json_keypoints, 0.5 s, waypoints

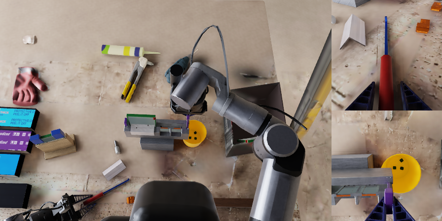R 465 -79 241, 19 -1 -98, -3 -100 0, 10. L 179 301 7, 47 -81 -34, -87 -50 0, 35. Camera 55 -18 1173, 41 2 -91, 2 -100 -1
{"right": {"points": [442.0, -77.7, 358.4, 465.8, -63.8, 240.7, 465.0, -93.9, 240.8]}, "left": {"points": [122.3, 398.5, 48.7, 155.3, 287.4, 7.3, 202.7, 314.9, 7.5]}}

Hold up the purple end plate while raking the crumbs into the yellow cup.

{"right": {"points": [412.4, -77.1, 350.3, 453.3, -65.5, 237.4, 452.7, -92.1, 237.5]}, "left": {"points": [122.4, 398.6, 48.7, 154.7, 287.1, 7.3, 203.3, 315.3, 7.5]}}
